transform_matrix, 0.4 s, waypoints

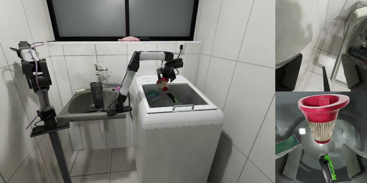R -30 -635 199, 62 -32 -72, -39 -92 7, 87. L 280 274 293, 82 0 -57, 0 -100 0, 87. Camera -873 43 535, 83 -41 -38, -45 -90 0
right matrix: 0.680 -0.387 0.623 -0.030 -0.234 -0.920 -0.315 -0.635 0.695 0.068 -0.716 0.199; gripper: 0.087
left matrix: 0.572 -0.001 0.820 0.280 0.002 -1.000 -0.003 0.274 0.820 0.003 -0.572 0.293; gripper: 0.087

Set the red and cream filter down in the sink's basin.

right matrix: 0.646 -0.382 0.661 -0.030 -0.217 -0.922 -0.321 -0.645 0.732 0.064 -0.679 0.201
